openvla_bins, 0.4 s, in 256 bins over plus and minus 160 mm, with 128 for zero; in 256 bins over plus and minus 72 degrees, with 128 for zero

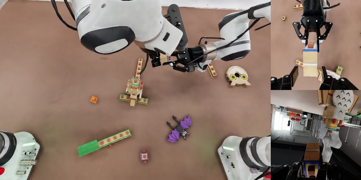R 131 -134 650, -97 18 -17, 20 97 -14, 32. L 76 -136 564, 26 9 96, 19 97 -15, 53. Camera 790, 3 -37 -93

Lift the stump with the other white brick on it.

128 128 128 128 128 128 0 132 130 145 128 128 128 151
